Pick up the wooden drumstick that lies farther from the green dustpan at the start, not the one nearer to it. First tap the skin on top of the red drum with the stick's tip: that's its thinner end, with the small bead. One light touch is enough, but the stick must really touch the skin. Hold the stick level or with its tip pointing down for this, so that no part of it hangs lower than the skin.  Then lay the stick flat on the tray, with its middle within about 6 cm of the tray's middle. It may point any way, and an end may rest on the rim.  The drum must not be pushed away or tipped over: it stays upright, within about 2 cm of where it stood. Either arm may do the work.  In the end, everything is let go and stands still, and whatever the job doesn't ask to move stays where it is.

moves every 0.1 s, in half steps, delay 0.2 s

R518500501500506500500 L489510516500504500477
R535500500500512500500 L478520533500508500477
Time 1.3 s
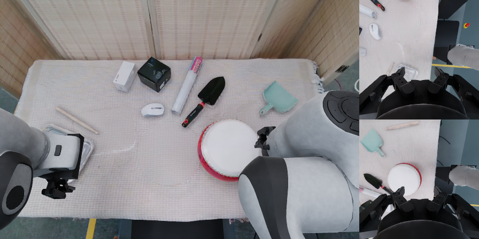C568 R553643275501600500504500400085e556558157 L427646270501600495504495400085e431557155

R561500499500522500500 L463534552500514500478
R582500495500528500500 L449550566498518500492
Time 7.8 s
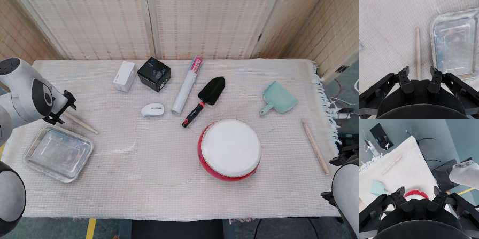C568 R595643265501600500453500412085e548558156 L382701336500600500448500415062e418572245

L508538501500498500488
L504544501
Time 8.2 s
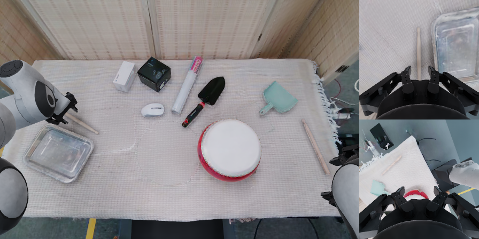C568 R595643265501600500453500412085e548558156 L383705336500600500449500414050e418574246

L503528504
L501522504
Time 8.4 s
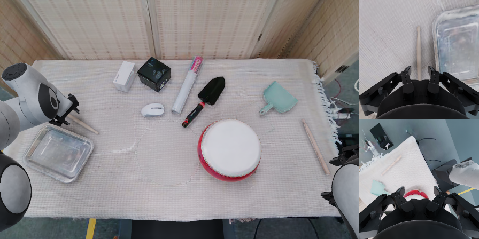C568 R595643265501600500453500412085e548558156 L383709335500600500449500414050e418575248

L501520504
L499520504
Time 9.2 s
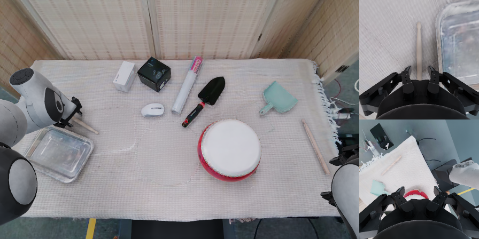C568 R595643265501600500453500412085e548558156 L383714336500600500449500414050e417578250

hold
L500500502500500500460
L500500502500500500460
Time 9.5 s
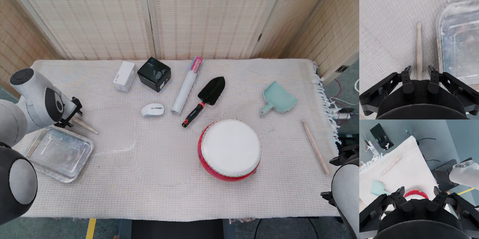C568 R595643265501600500453500412085e548558156 L383714336500600500449500414050e417578250

L500500502500500500460
L500502500500500500465
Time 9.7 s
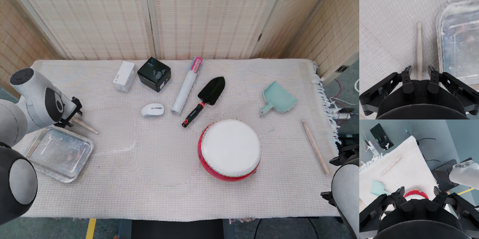C568 R595643265501600500453500412085e548558156 L384714336500600500449500414035e417578250

L500502500500500500479
L500502500500500500485
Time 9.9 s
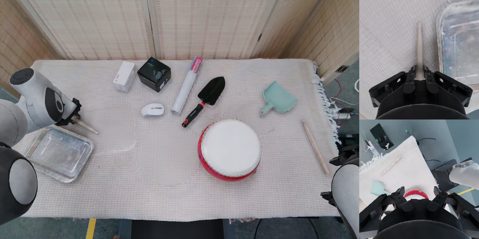C568 R595643265501600500453500412085e548558156 L383714336500600500449500414015e417578250

L500502500500500500485
L500502500500500500485
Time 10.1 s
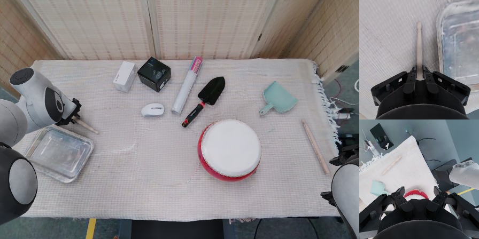C568 R595643265501600500453500412085e548558156 L383714336500600500449500414015e417578250

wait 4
L500480500
L500458500
L508426499
L515396493
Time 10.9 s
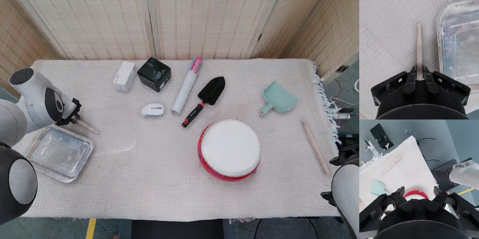C568 R595643265501600500453500412085e548558156 L383713337500600500449500414015e417578250

L543370482
L570354471498500502490
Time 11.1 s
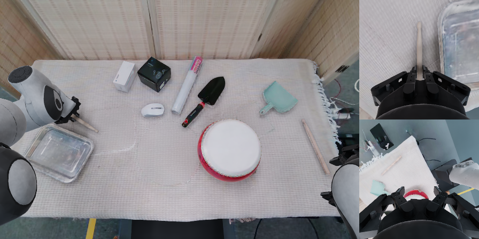C568 R595643265501600500453500412085e548558156 L383710338500600501449501414015e417577249

L589370463
L597396452498498509490
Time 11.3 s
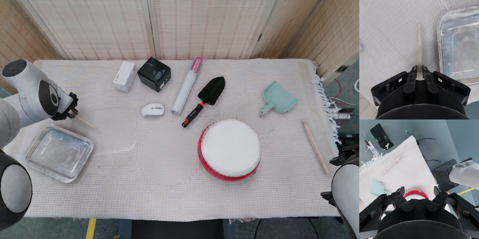C568 R595643265501600500453500412085e548558156 L386701340502600502448503415015e419573245

L593422442496498509490
L565448443496498509490
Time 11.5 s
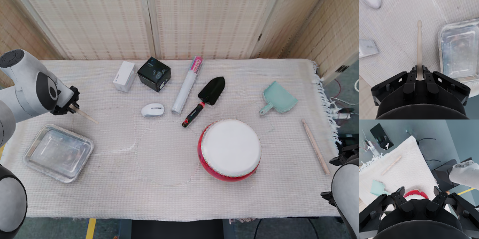C568 R595643265501600500453500412085e548558156 L394692340502600503448504415014e422569241

L563460444496498509490
L565462443496496509490
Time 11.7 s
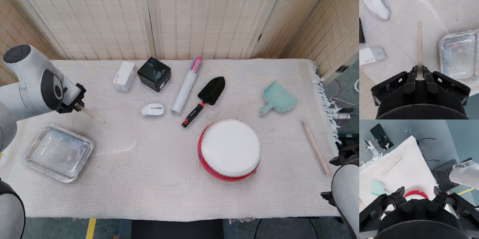C568 R595643265501600500453500412085e548558156 L401688339501600504448504415014e424566238

L575460445496496509490
L564462450498498509490
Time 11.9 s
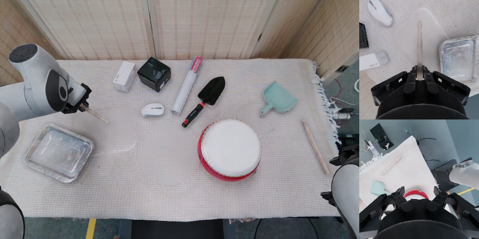C568 R595643265501600500453500412085e548558156 L406687338500600503448503415014e426564236

L568462449498498509490
L570464448498498509490
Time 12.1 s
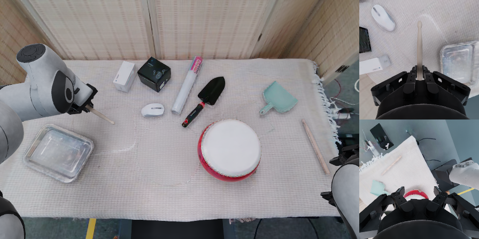C568 R595643265501600500453500412085e548558156 L412686337500600503448503415014e428563234

L578464447498498509490
L562468450498498509490
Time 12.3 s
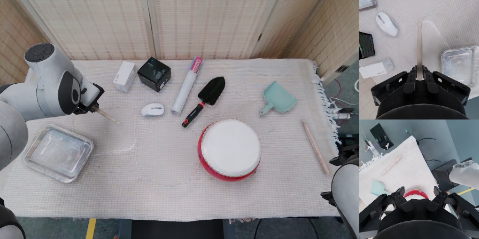C568 R595643265501600500453500412085e548558156 L417684336500600503448503415014e429562232

L564468448498498509490
L565466447498498509490
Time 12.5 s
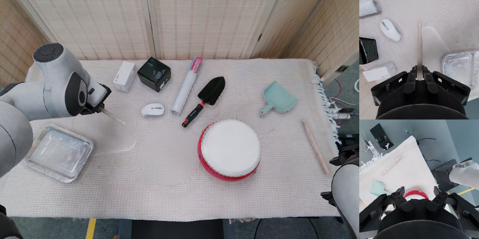C568 R595643265501600500453500412085e548558156 L424683335499600503448503415014e431561231

L573466446498496511490
L556468449500496510490
